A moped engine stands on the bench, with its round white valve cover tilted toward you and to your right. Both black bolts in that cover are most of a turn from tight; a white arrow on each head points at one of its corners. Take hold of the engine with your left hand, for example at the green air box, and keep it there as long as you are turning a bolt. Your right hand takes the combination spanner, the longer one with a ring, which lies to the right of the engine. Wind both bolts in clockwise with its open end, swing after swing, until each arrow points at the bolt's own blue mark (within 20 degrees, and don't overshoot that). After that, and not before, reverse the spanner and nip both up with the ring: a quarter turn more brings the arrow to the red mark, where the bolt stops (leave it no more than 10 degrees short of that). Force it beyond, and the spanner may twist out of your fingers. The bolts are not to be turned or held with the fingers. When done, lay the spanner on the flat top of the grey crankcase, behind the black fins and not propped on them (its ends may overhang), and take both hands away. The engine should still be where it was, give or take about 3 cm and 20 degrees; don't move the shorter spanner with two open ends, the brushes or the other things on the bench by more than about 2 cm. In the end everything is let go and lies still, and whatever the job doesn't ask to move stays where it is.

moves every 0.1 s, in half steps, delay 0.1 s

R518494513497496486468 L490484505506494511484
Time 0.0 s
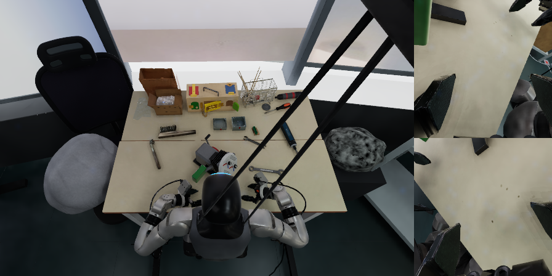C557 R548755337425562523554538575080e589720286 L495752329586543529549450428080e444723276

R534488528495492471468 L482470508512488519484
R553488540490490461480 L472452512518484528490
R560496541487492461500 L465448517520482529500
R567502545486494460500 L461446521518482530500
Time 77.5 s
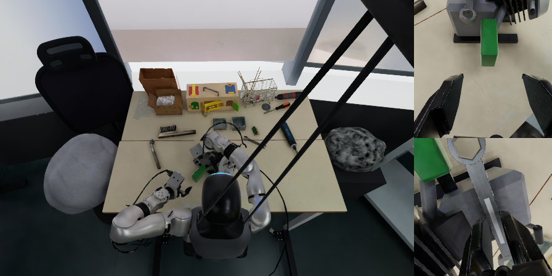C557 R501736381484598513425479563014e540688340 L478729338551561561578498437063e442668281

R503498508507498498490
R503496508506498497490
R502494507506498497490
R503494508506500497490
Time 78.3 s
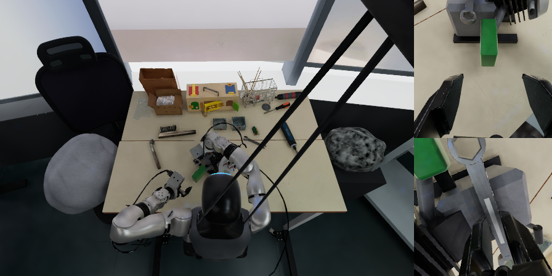C557 R501736381485598515425479562014e540688340 L478729337551561561578498437063e442668281

hold
hold
hold
hold
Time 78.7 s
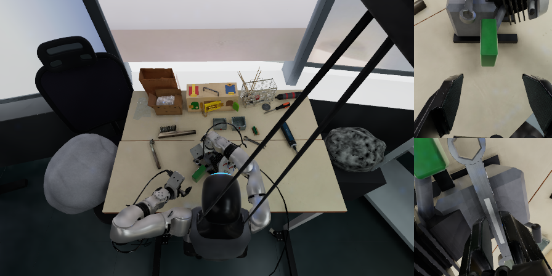C557 R501736381485598515424478562014e540688340 L478729337551561561578498437063e442668281

R500500500500500500514
R500500500500500500511
R500500500500500500508
hold
hold
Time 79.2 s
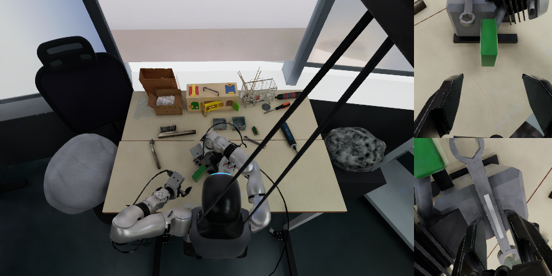C557 R501735382485598516425478562024e540687340 L478729337551561561578497437063e442668281

hold
R504470496
R507438493
R532426494
R551436495
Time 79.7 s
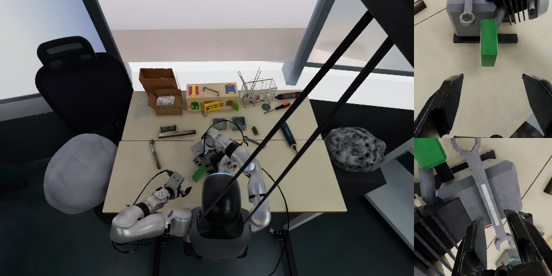C557 R503729382486597517425478562024e542684340 L478729337551561561578497437063e442668281

R569458496
R568470492496494502500
R563478490497494500500
R565486489497494500500
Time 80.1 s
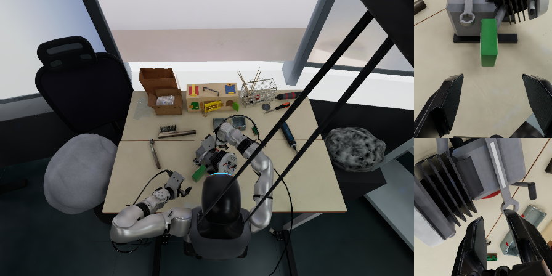C557 R516721383486598517426478563024e553679339 L478729337551561561578497437063e442668281

R569492487
R569496487
R569502487
R570506486
